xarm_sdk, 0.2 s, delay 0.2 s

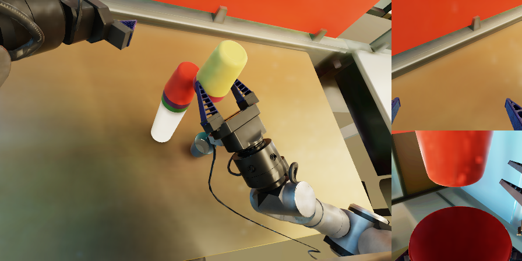R 408 15 389, 85 49 17, -50 87 0, 73. L 530 209 413, 76 -53 -38, -57 -82 0, 102. Camera 158 198 716, 37 -35 -86, -13 -94 32
right.set_servo_cartesian([408.1, 14.7, 388.5, 1.1, 80.1, 31.0])
right.set_gripper_position(600)
left.set_servo_cartesian([529.6, 209.0, 413.4, 180.0, -67.9, -34.7])
left.set_gripper_position(841)

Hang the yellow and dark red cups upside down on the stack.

right.set_servo_cartesian([450.6, 37.8, 384.9, -1.1, 79.9, 28.8])
right.set_gripper_position(262)
left.set_servo_cartesian([529.7, 209.1, 413.6, 180.0, -68.0, -34.8])
left.set_gripper_position(850)
